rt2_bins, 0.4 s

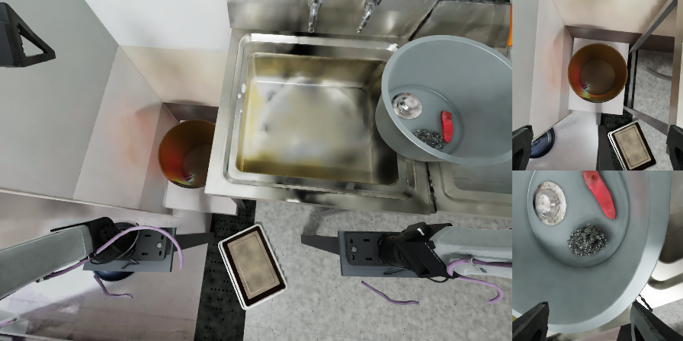R 214 -517 354, 36 19 -91, -62 -68 -39, 54. L 280 357 462, 48 -1 -88, 2 -100 2, 90. Camera 38 -4 712, 27 1 -96, 2 -100 -1

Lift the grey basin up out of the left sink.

0 122 113 117 139 129 113 104 128 128 128 128 128 128 0
